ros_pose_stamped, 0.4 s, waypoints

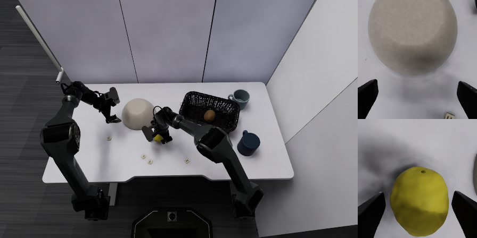R 334 59 32, 9 17 -98, 85 49 17, 83. L 423 279 107, 18 -38 -91, -93 -37 -3, 99. Camera -142 -29 946, 53 -1 -85, -1 -100 0
right_pose: {position: {x: 0.3337, y: 0.0593, z: 0.0320}, orientation: {x: -0.493, y: -0.864, z: -0.099, w: 0.003}}
right_gripper: {position: 0.0828}
left_pose: {position: {x: 0.4231, y: 0.2793, z: 0.1072}, orientation: {x: 0.807, y: -0.550, z: 0.185, w: 0.108}}
left_gripper: {position: 0.0992}

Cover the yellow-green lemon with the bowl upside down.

right_pose: {position: {x: 0.3563, y: 0.0546, z: 0.1000}, orientation: {x: -0.548, y: -0.826, z: -0.127, w: 0.041}}
right_gripper: {position: 0.0958}
left_pose: {position: {x: 0.4223, y: 0.2793, z: 0.1070}, orientation: {x: 0.807, y: -0.551, z: 0.183, w: 0.106}}
left_gripper: {position: 0.0998}
